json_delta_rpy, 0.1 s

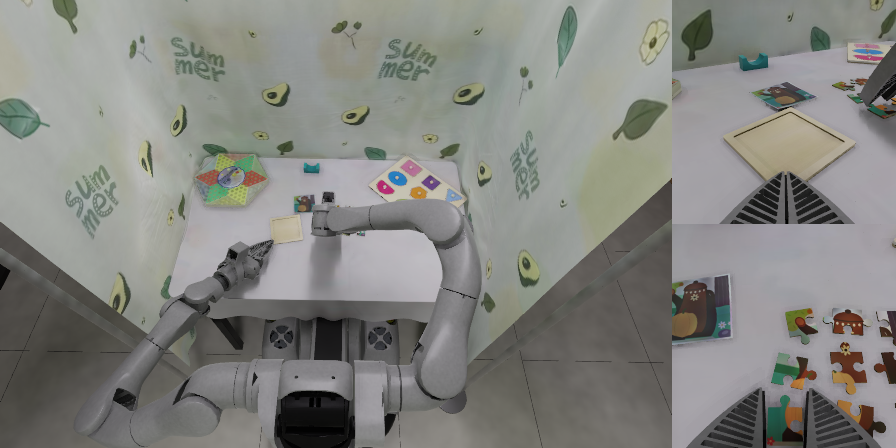R 593 1 26, 51 -1 -86, -4 -100 -1, 32. L 520 202 19, 78 -46 -42, -50 -86 0, 0. Camera -153 -44 1177, 55 2 -84, 2 -100 -1

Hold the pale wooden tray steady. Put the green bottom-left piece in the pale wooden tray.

{"right": {"position": {"x": 0.1, "y": 0.3, "z": -0.7}, "grip": 0.28}}
